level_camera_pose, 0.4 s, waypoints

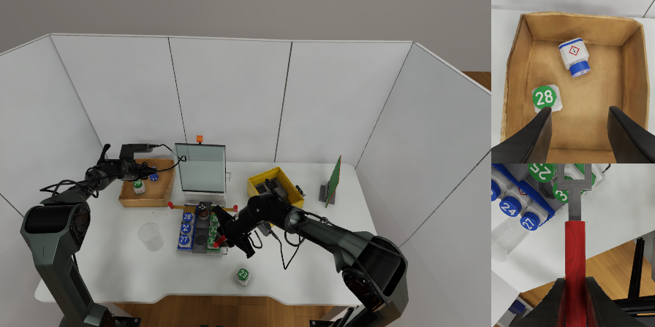R -58 721 324, -51 86 0, 64 38 -67, 15. L -379 767 607, -3 82 57, 100 0 5, 43. Camera 923, 1 76 65, 100 -2 0
R485680331449586500564538433015 L405692402497582557600500505043

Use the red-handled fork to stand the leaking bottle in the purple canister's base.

R447668335425566495535532412000 L405692402497582557600500505044
